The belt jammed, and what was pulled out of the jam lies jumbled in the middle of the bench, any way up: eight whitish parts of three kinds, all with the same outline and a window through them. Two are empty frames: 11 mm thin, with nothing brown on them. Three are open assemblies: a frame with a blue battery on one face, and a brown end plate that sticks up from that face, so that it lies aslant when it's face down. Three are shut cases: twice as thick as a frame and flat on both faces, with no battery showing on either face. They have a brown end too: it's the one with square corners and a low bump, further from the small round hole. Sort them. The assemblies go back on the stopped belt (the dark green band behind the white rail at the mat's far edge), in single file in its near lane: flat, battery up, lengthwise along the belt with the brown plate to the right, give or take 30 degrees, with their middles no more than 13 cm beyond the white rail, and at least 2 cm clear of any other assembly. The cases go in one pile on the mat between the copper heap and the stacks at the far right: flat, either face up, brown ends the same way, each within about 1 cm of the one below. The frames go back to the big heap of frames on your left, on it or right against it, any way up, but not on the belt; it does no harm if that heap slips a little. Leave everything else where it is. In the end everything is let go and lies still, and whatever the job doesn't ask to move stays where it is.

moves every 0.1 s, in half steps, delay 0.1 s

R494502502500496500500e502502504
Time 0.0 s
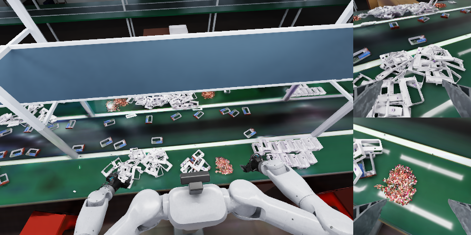C551 R603758358474582552589499546082e622665258 L407757342527557578595500468083e409675231

R474510502498488500500e509510515
R445520507496474502500e518522531
R417530507494462502500e525534548
R399538506494450500500e530542564
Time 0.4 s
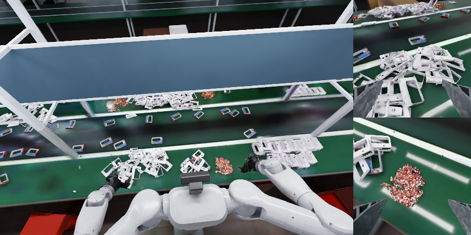C551 R596761358468583546582499557082e624668263 L407757342527557578595500468082e409675231

R382542501494440500500e531548582
R376542496492434498500e526552598
R372542490493428492500e519554611
R376540488497422488500e508554623
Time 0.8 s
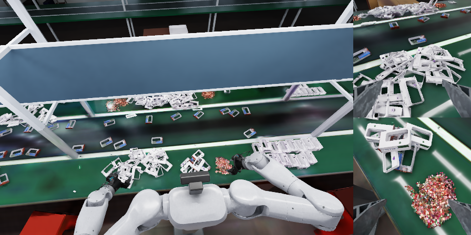C551 R574770357456586525550501587082e629677279 L407757342527557578595500468082e409675231

R383536487499418484500e496550632
R397534488501420478500e481546637
R404532492505420476500e467540638
R418522505512422473500e453528637
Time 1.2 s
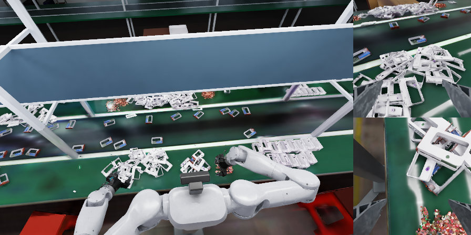C551 R554778354463593500495498600082e628686304 L407757342527557578595500468082e409675231

R429514518516426469500e440520633
R434508524518432469500e430512622
R438502530522438469500e425506610
R442494534524446471500e422500595
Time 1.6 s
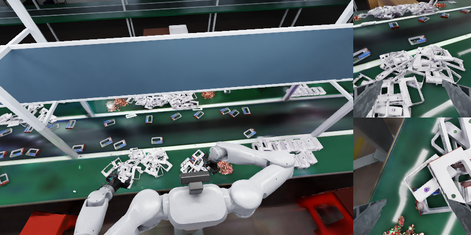C551 R541781358489599500442494582082e615690330 L407757342527557578595500468082e409675231

R446490535524454475500e425494580
R452486533523460477500e430492564
R458486527521468481500e441492548
R467488520515478489500e454492535
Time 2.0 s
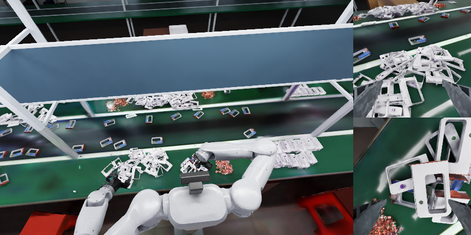C551 R532779365504599515421494561082e603689343 L407757342527557578595500468082e409675231

R481494511508488495500e473494518
R494498506504496496500e487498509
hold
hold
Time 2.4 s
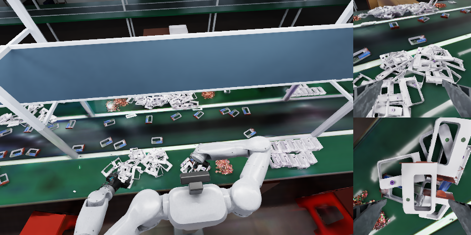C551 R529778366505598519418494557082e598689347 L407757342527557578595500468082e409675231

hold
hold
R502506506
R501512510
R501516512500498502500
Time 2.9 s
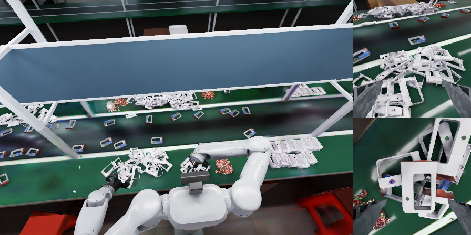C551 R529779367506598519418494557082e598689347 L407757342527557578595500468082e409675231

R503518512
R505520510
R505522508502500500500
R502524506
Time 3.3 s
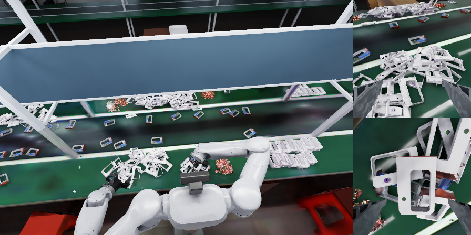C551 R530782370505598520418492556082e598690347 L407757342527557578595500468082e409675231

R502524502
R500524502
R500524502
R500524502
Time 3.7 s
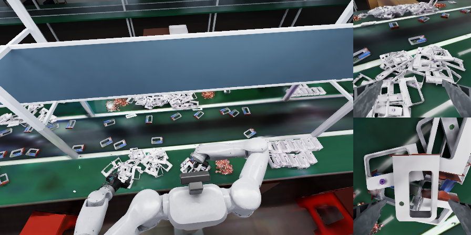C551 R530787371505598521418492556082e597692347 L407757342527557578595500468082e409675231

R502522502
R502518502
R500514500
R500508500498500500468
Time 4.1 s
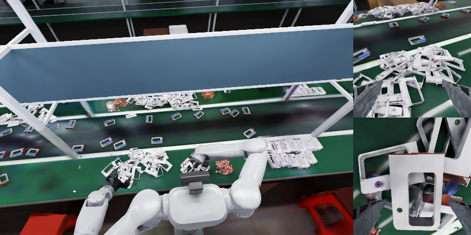C551 R530791372505598521418492556082e596694347 L407757342527557578595500468082e409675231

R500504498498500500468
R498502498500500500481
R498502498500500500487
R498502498500498500487
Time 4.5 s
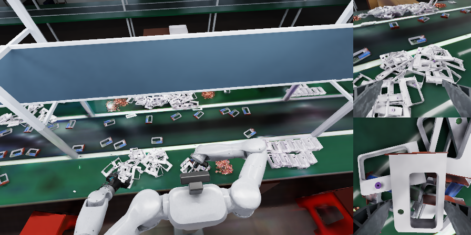C551 R530791372505598520418493556063e596695347 L407757342527557578595500468082e409675231

R500502498500498500487
R500490498
R500478498
R502452502
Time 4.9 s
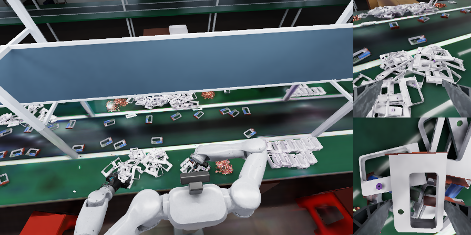C551 R530790371505598520417493556063e597693347 L407757342527557578595500468082e409675231

R502432506
R505442510
R509460511
R508480506
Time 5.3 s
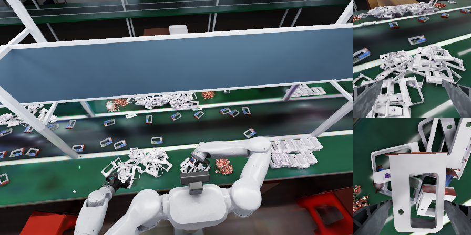C551 R531781372505598520417493556064e599689346 L407757342527557578595500468082e409675231

R502490506
R498496502
R498496502
R498496502
R500496502
